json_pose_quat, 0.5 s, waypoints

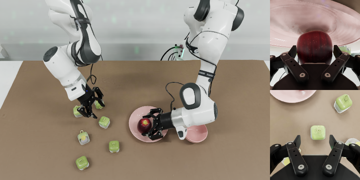R 594 -205 100, 21 43 -88, 90 -44 -1, 69. L 645 3 41, -9 -81 -58, 99 -11 -1, 88. Camera 1042 -65 880, -59 3 -81, 3 100 2
{"right": {"position": [0.594, -0.205, 0.100], "rotation": [0.132, -0.823, -0.512, -0.208], "gripper": 0.069}, "left": {"position": [0.645, 0.003, 0.041], "rotation": [0.305, 0.659, 0.595, -0.344], "gripper": 0.088}}

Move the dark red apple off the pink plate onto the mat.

{"right": {"position": [0.598, -0.206, 0.101], "rotation": [0.131, -0.823, -0.512, -0.207], "gripper": 0.068}, "left": {"position": [0.645, 0.004, 0.041], "rotation": [0.307, 0.660, 0.593, -0.344]}}
